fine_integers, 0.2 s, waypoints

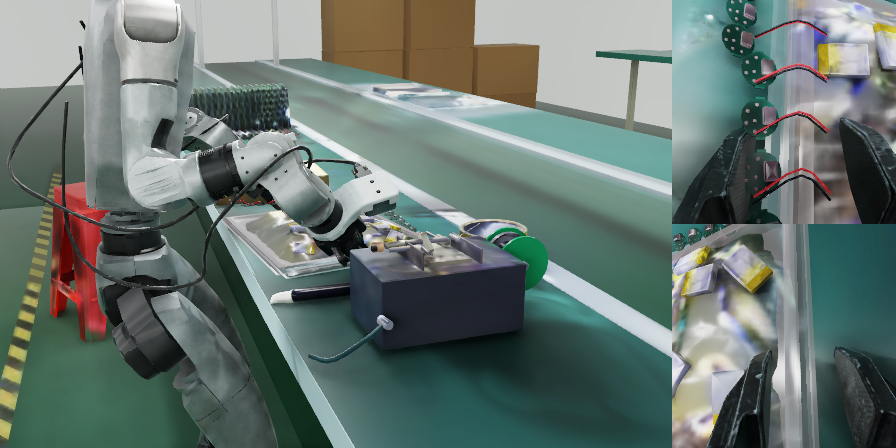R 253 -204 19, 63 43 -65, 12 -88 -46, 32. L 222 55 19, 71 -22 -67, 10 -91 41, 40. Camera -52 -1109 337, 27 92 -28, 96 -28 -2
25281,-20379,1861,-24806,745,-9245,3199,22152,5538,1927,25649,3531,10477,4047

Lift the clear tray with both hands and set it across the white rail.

25099,-20467,1591,-24842,802,-9186,0,22058,5617,1670,25795,3504,10454,0
